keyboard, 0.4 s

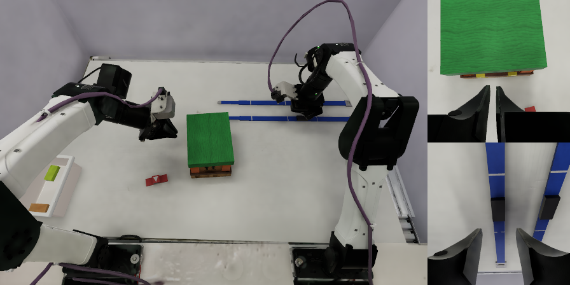R 321 651 454, -9 100 1, 2 -1 100, 43. L -115 539 305, 84 55 4, 2 4 -100, 6. Camera 706, -1 89 45, 100 1 0

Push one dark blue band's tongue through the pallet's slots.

R> a1 f19 w4 i1 L> a1 s1 x1
